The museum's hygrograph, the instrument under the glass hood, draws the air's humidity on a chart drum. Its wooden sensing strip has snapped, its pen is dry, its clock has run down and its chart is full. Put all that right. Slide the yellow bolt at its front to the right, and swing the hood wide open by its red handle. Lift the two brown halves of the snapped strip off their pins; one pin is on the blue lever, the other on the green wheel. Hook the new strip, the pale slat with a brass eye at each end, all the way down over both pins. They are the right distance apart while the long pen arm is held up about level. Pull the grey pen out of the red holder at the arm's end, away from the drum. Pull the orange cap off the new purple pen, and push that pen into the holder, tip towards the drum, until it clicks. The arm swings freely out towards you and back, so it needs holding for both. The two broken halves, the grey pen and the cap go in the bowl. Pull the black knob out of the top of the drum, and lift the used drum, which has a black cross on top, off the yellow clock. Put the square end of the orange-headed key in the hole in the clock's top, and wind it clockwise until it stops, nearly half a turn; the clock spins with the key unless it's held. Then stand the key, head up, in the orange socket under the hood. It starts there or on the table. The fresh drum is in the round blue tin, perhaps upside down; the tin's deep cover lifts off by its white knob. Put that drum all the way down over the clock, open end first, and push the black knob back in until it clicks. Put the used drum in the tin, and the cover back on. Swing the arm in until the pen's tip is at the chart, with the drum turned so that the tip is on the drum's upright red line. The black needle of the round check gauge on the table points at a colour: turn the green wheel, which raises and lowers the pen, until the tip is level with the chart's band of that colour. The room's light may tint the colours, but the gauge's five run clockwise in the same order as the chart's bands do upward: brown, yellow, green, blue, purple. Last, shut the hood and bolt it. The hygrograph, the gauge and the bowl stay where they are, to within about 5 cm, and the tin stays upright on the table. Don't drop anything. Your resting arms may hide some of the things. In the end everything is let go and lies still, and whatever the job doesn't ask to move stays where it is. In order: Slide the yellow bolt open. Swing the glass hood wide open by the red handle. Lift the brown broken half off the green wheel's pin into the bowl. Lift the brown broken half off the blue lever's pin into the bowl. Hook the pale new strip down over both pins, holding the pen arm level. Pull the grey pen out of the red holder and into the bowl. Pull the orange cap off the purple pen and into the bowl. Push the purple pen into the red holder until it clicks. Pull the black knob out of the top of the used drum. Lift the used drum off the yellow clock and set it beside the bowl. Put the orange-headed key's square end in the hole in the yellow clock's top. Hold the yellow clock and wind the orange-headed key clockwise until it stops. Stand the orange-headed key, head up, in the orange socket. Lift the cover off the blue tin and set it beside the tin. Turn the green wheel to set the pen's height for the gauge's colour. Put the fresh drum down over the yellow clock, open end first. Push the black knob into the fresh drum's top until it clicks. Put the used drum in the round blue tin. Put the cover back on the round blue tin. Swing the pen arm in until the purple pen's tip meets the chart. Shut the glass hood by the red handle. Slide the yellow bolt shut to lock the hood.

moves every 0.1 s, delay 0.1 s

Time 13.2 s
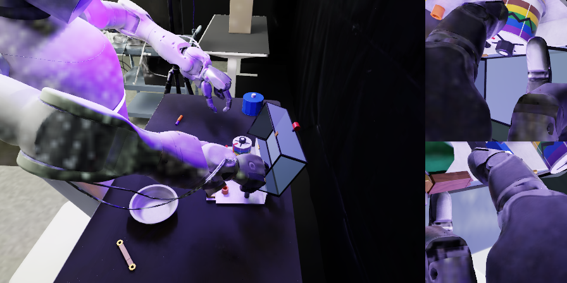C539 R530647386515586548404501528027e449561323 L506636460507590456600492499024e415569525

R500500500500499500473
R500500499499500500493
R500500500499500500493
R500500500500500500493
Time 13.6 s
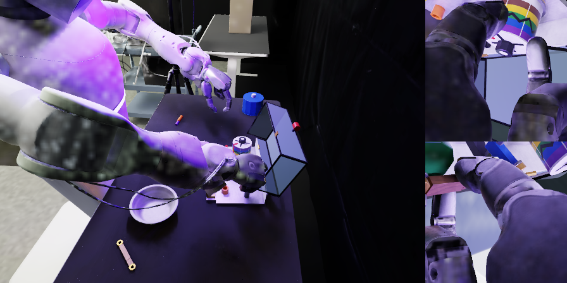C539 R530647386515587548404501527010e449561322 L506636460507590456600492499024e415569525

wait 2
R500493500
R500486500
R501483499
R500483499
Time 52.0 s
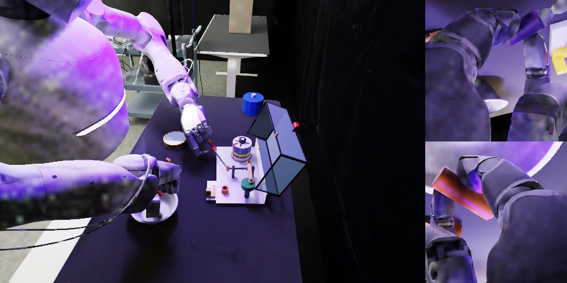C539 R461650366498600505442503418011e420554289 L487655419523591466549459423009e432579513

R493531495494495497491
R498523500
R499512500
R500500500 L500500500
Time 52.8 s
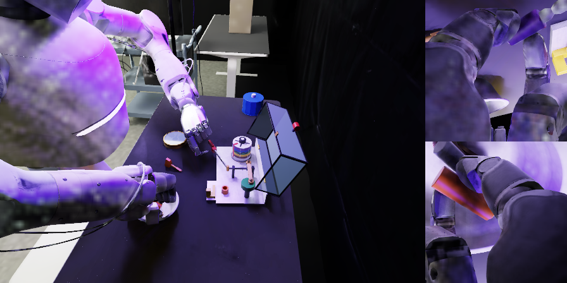C539 R460657365501600501446501416011e422556290 L487654419524591466549459423009e434577513

hold
hold
R500497500500500500517 L500500499
R500495500500500500517 L499499499
R500477500500500500512
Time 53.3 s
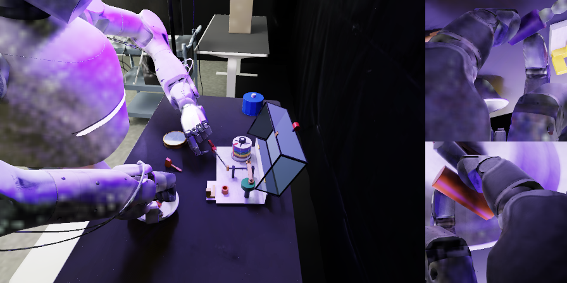C539 R459656365501600501446501416022e422555290 L487654419524591466549458423009e434577513

R500459500
R522471516503509501500 Le507493498
R542488532506518503500 Le508492498
R545493539506520504500
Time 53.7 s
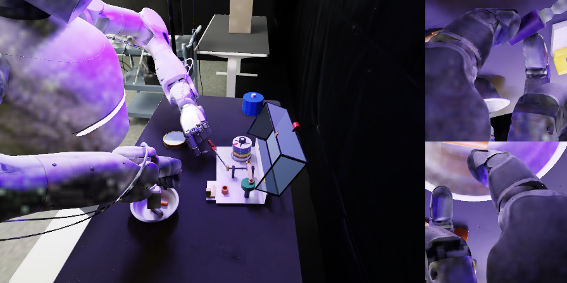C539 R468644372499600505434503425024e423553291 L487654419524591466549459423009e435575513

R546493540506521503500
R545494541507520503500
R545496542507520503500
R541502546506518503500 Le508492498
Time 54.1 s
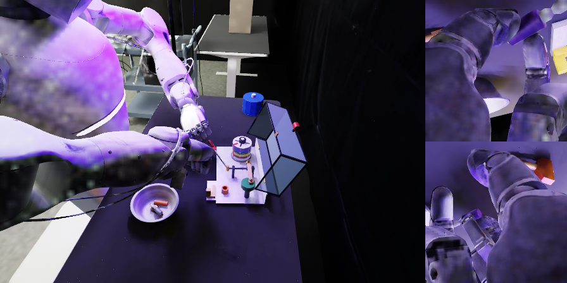C539 R489641389497599516413506450024e437558303 L487654419524591466549459423009e436575513

R535507549505515503500 Le509491497
R525513548504511502500
R517518545503507502500
R511515533501504501500
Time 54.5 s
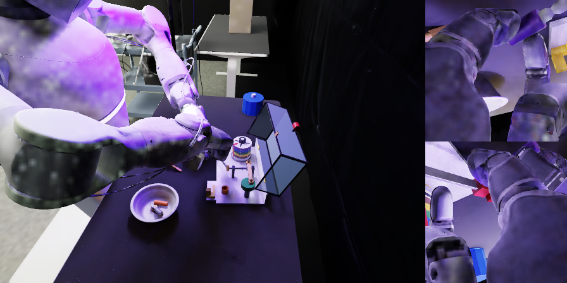C539 R501646409497597523406505467024e446566318 L487654419524591466549458424009e438573512

R507510523501503500500
R503505511 Le506493498
R500501503 Le506494498
hold
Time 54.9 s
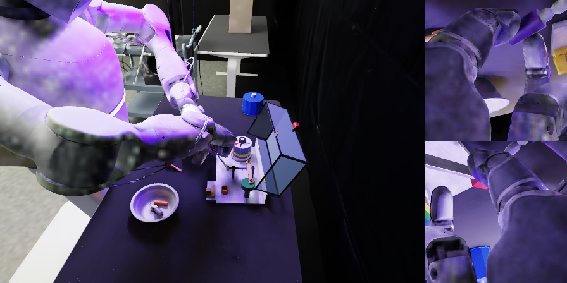C539 R503649415497597523405505470024e448570326 L487654419524591466549459423009e439572512

hold
hold
hold
hold
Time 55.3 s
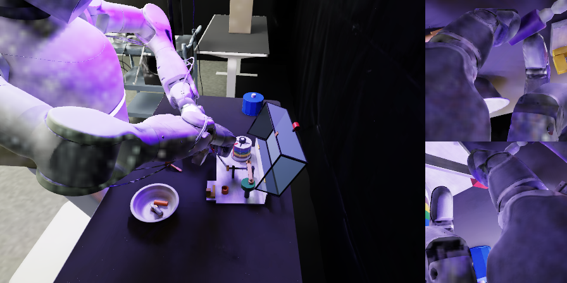C539 R503649415498597523405505470024e448570326 L487654419524591466549459423009e439572512

hold
hold
R507507497
R514513494
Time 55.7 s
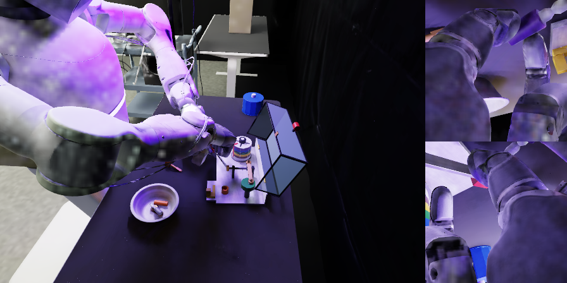C539 R505650415498597524405505470024e448571326 L487654419524591466549459423009e439571512

R508513497
R501511500
R499506500
hold
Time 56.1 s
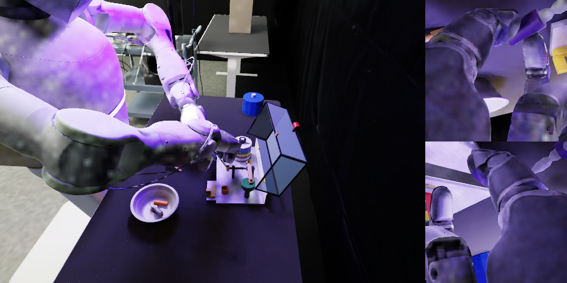C539 R507654414498597524405505470024e449573328 L487654419524591466549459423009e439571512

hold
hold
R500500500500499500475
R500500500500499500475
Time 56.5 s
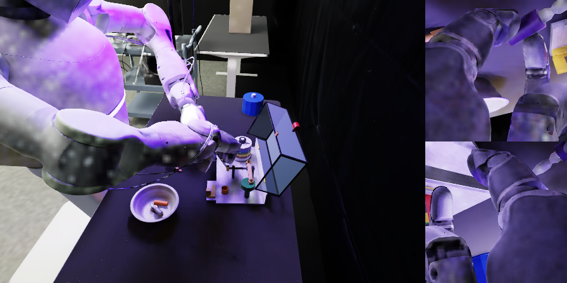C539 R507654414497597524405505469004e449573328 L487654419524591466549459423008e439571512

hold
hold
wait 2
L504500500
L508501501501498499494
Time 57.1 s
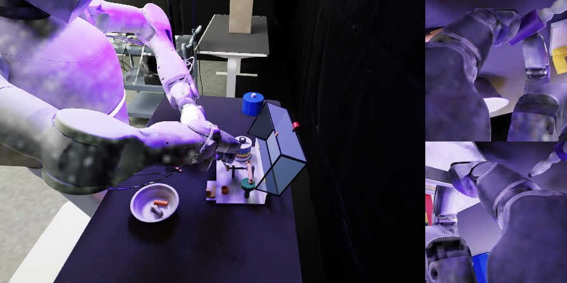C539 R507654414497597524405505469001e449573328 L487654419524591466550459424008e439571512

L508500503
L509500504
L512500505e508494496
L513500506e509493495
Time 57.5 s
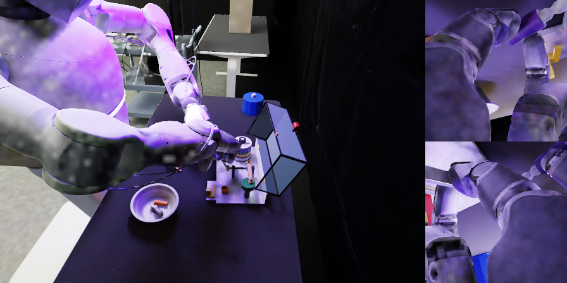C539 R507654414497597524405505469001e449573328 L492654420525591467550459424008e440571511

L513500505
L510501505
L508501504
L506501503
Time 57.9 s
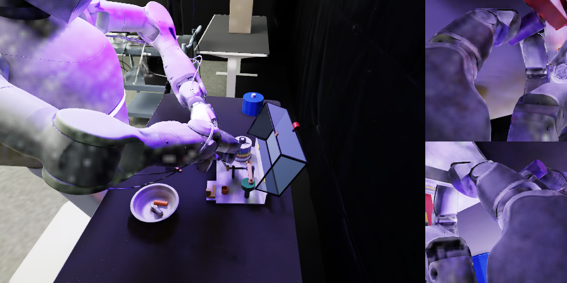C539 R507654414498597524405505469001e449573328 L496654422525591467550459424008e443569510

L503501502
L502501502e504495498
L502500502e504495498
L502500502
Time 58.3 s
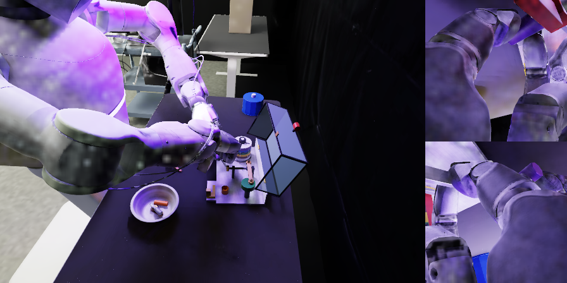C539 R507654414498597524405505469001e449573328 L496654422525591467550459424008e444569509

L502501502
L502501502
L502501502
L502501502
R500500500500500500528 L502500502500499500526
R500500500500500500528 L502500502500499500526
R500500501500500500516 L501501501500500500517
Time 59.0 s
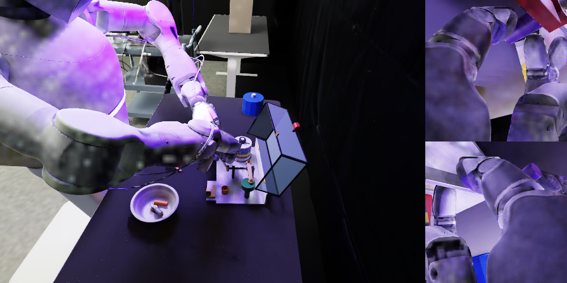C539 R507654414498597523405505469024e449573328 L497654423525591467550458424027e444569509

hold
hold
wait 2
R500488500 L496489504
R500476500 L494478508
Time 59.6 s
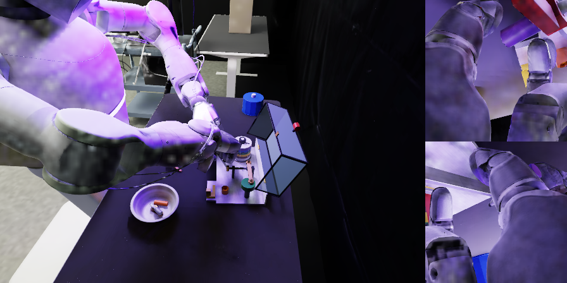C539 R506652414497597523405505469026e448572327 L496653423525591466550458424029e443568510

R514475493504503493500 L498481509497489508500
R526478486508505486500 L500488506494480515500
R522484486507505488500 L500489506493477518500
R515489491505503491500 L500488506493475519500
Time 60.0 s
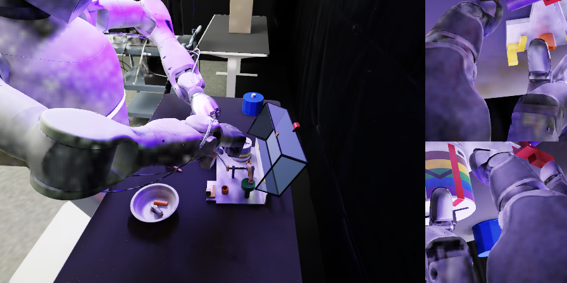C539 R514643410513594531405521476026e447569323 L495645426515592464574465443029e438564515

R507495496502501495500 L503489506493475519500
L506489505492475519500
L521489504493476518500
L535489503493477518500
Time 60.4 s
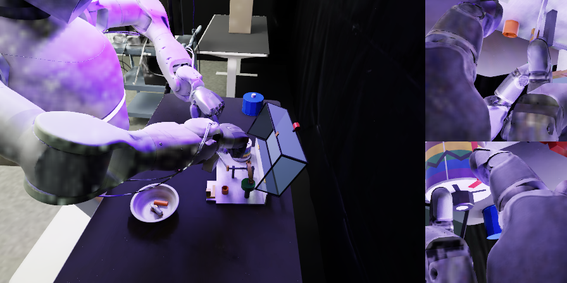C539 R516641409517593533406525477026e447570321 L499641428504590457597486479029e437564516

L544492500495483512500
L549496499497490507500
L538497498498495504500
L525498497499498502500
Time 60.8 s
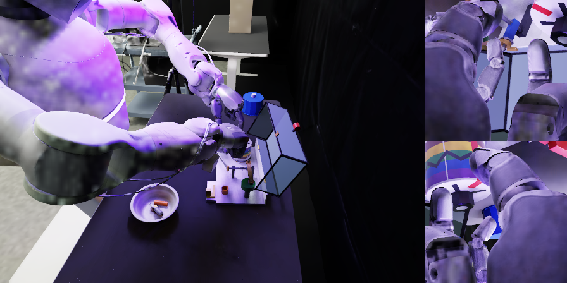C539 R516641409517593533406525477026e447570321 L518638428500587451600499498029e443565511

L512499499
L502499499
hold
hold
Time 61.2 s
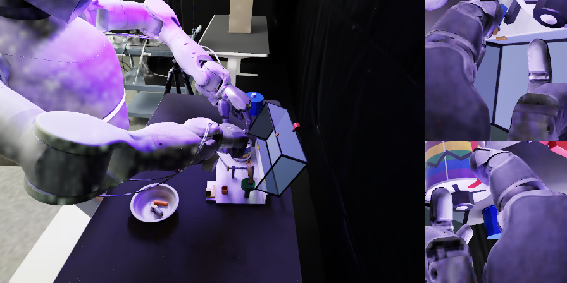C539 R516641409517593533406525477026e447570321 L521638428500587451600500499029e446566508

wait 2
L511510499500499501507
L521520497501498501507
L512518496
L502512497
L500506499
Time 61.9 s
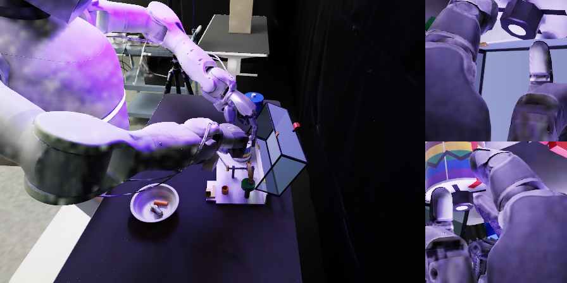C539 R516641409517593533406525477026e447570321 L526645427500588452600501501035e449569504

hold
hold
hold
R500500500500500500540 L500500500500500499472
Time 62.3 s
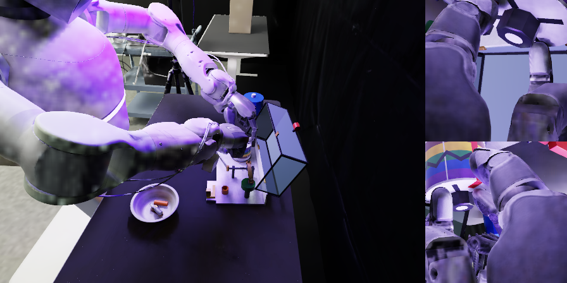C539 R516641409517593533406525477026e447570321 L526645427500588452600501501035e449569504

R500500500500500500540 L500500500500500500472
R500500500500500500537 L500500500500500500491
R500500500500500500522 L500500501500500500491
R500500500500500500509 L500500501500500500491
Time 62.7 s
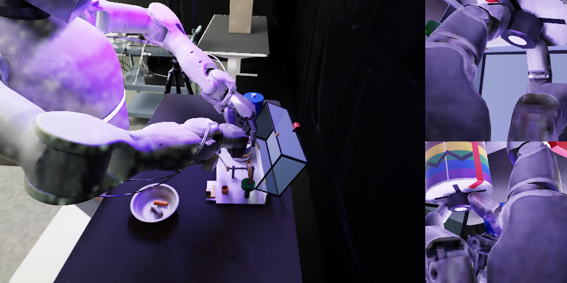C539 R516641409517593533406525477083e447570321 L526645427500588452600500500021e449569504

hold
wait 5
L500491500
L500482500
L500478500
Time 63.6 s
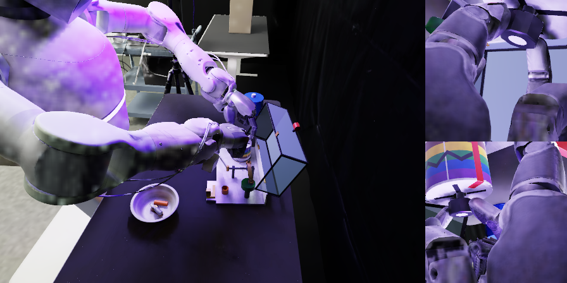C539 R516641409517593533406525477084e447570321 L526641427500588452600500500021e448568505

L500477500
L482488499500506500490
L465498499499512499490
L452502499499516500490
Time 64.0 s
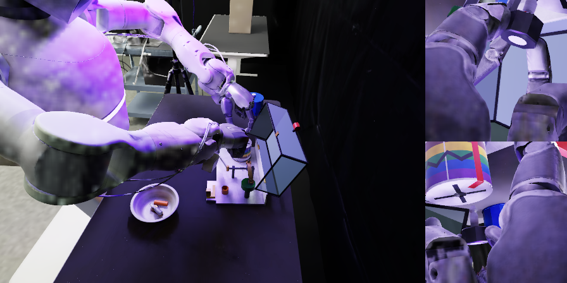C539 R516641409517593533406525477084e447570321 L519636427496587451600500492021e444564510

L444502499500518500490
R505501511 L448502499500516500490
R510503522 L455501499500515500490
R512504531501501500500 L467501499500511499490
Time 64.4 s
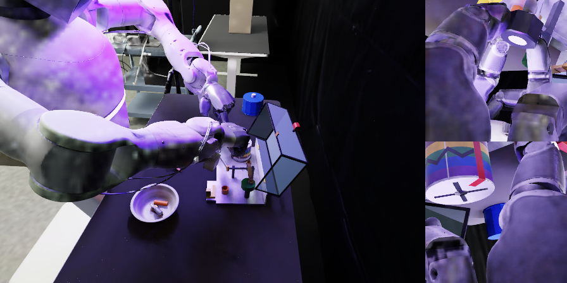C539 R518642413517593533406526477084e448571326 L496636426484587454594499467021e438562516

R514505535 L478501499500507500490
R510503528 L489500499500504500490
R506502520 L497500500
R504501509
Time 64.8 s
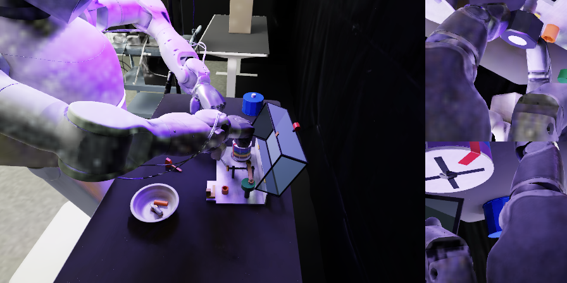C539 R523644425518593533406526478084e451574336 L491637426482588455592499461021e435561517

R500500503
hold
hold
R506501496
R512502492
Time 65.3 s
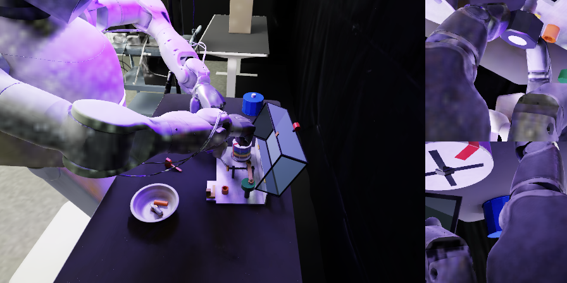C539 R524644425518593533406526478084e451575339 L491637426482587455592499461021e435561517

R507511495
R501520500
R499517501
R499510501
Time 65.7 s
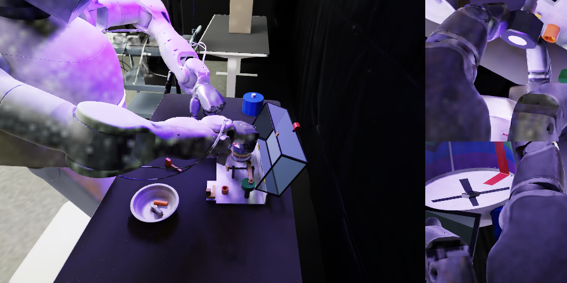C539 R526650423517593533406526478084e450577341 L491637426482587455592499461021e435561517

R500505501
hold
hold
hold
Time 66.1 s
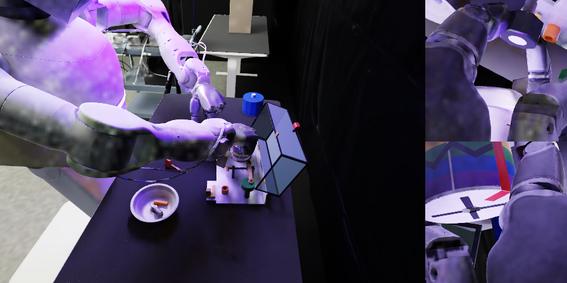C539 R526651423517593533406526478084e450578342 L491637426482587455592499461021e435561517

R500500500500500501465
R500500500500500501465
R499500500500500500486
R500500500500500500486
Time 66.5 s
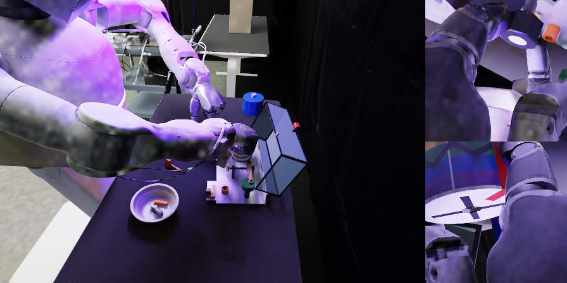C539 R526651424517593533406525478067e450578342 L491637426482587455592499461021e435561517

R500500500500500500486
hold
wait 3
R500488500
R500476500
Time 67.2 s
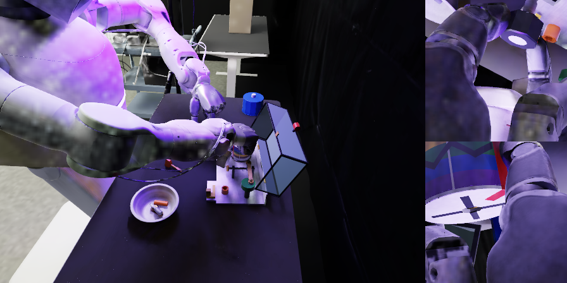C539 R526649424517593533406525478067e450577341 L491637426482587455592499461021e435561517

R501470500
R501468499
R501467499
R502467499
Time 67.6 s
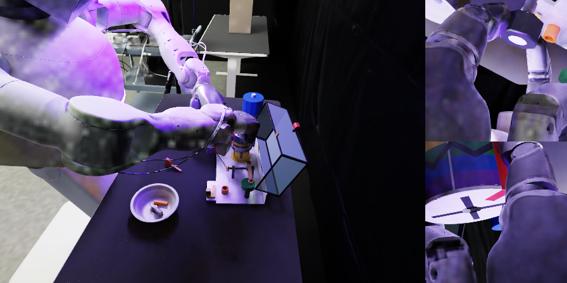C539 R526636424517593533406525478067e451570334 L491637426482587455592499461021e435561517

R483479486
R464491472
R457504464
R454511463
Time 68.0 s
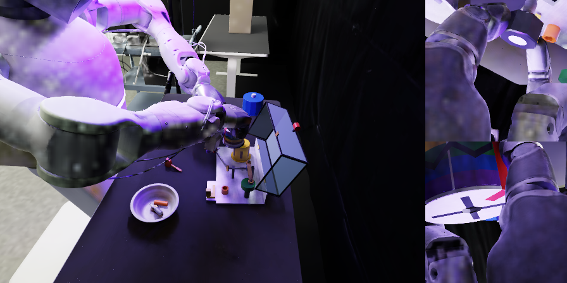C539 R513631414517593533406525478067e447565321 L491637426482587455592499461021e435561517

R453515462
R453516462
R455518465
R458520467
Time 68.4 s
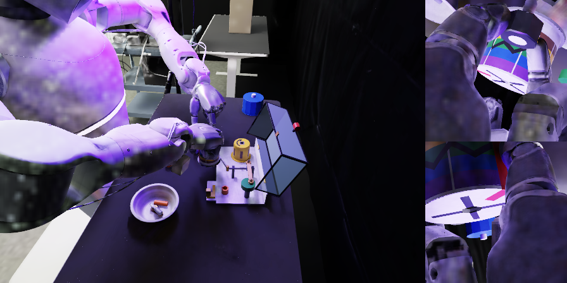C539 R492638398517593533406525478067e437565304 L491637426482587455592499461021e435561517

R465523473
R472526478
R486524489
R497522497e497516502
